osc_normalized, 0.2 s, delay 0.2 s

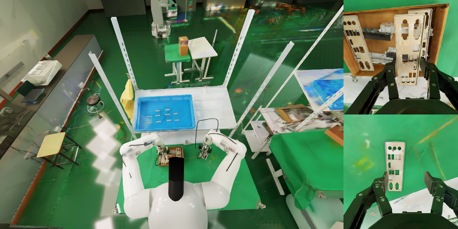R 433 -321 76, 12 -7 -99, 51 86 1, 67. L 434 64 102, 13 -9 -99, 9 99 -8, 46. Camera -98 9 1373, 62 -3 -78, -9 -99 -3

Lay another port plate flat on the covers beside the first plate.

[0.002, -0.008, 0.002, -0.006, 0.002, -0.005, -0.48, -0.001, -0.007, 0.000, 0.000, 0.000, 0.000, 0.98]
